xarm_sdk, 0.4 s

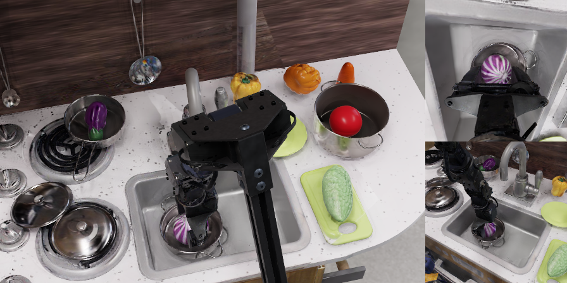R 275 59 47, 13 0 -99, 98 11 13, 46. Camera -276 138 937, 61 -12 -78, -20 -98 0
arm.set_servo_cartesian([274.9, 59.4, 47.5, 172.5, 0.9, 96.5])
arm.set_gripper_position(787)

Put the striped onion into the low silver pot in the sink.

arm.set_servo_cartesian([275.6, 59.9, 47.7, 172.3, 0.8, 96.5])
arm.set_gripper_position(850)
